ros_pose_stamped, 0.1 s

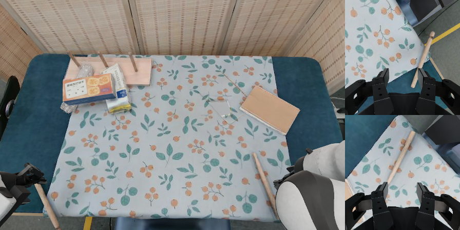R 320 -303 201, 2 -1 -100, -66 75 -2, 50. L 255 395 201, 2 0 -100, -84 54 -2, 50. Camera 251 2 766, 40 3 -92, 4 -100 -1
right_pose: {position: {x: 0.3203, y: -0.3032, z: 0.2006}, orientation: {x: -0.353, y: 0.935, z: -0.009, w: 0.006}}
right_gripper: {position: 0.0499}
left_pose: {position: {x: 0.2554, y: 0.3946, z: 0.2011}, orientation: {x: -0.480, y: 0.877, z: -0.004, w: 0.008}}
left_gripper: {position: 0.0499}

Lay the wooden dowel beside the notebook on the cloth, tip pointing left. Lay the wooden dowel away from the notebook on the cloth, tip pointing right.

right_pose: {position: {x: 0.3165, y: -0.3229, z: 0.1166}, orientation: {x: -0.184, y: 0.983, z: 0.001, w: -0.001}}
right_gripper: {position: 0.0500}
left_pose: {position: {x: 0.2229, y: 0.4455, z: 0.1189}, orientation: {x: -0.377, y: 0.926, z: -0.001, w: 0.001}}
